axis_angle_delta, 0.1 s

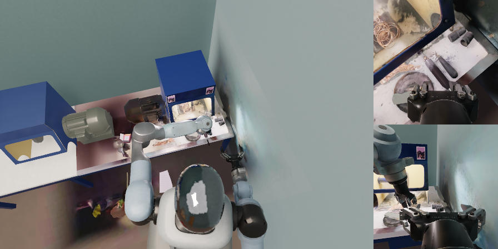R 423 -210 190, 96 15 -24, 16 -99 2, 104. L 559 -55 54, 27 -8 -96, -34 -94 -2, 50. Camera -44 30 1357, 45 3 -89, 7 -100 0

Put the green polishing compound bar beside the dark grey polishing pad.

left position: 0.0 1.3 0.2; rotation: 0.31 -0.07 -0.95 9.6; gripper: 5.0
